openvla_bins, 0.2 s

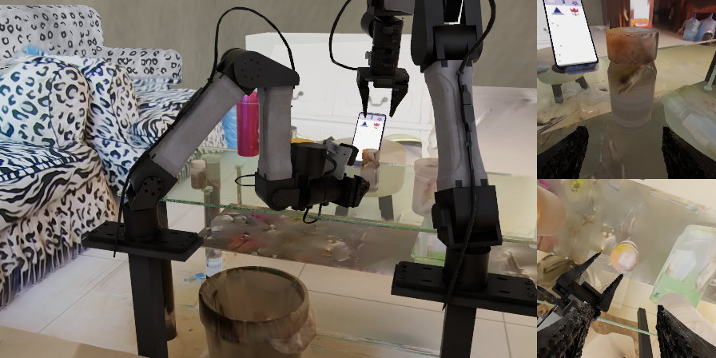R 240 -148 1124, -1 88 48, 100 4 -5, 55. L 196 10 1173, 69 -10 72, 72 25 -65, 62. Camera 412, 0 -95 -32

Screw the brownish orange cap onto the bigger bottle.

128 128 127 128 128 127 149 118 126 116 127 131 132 171
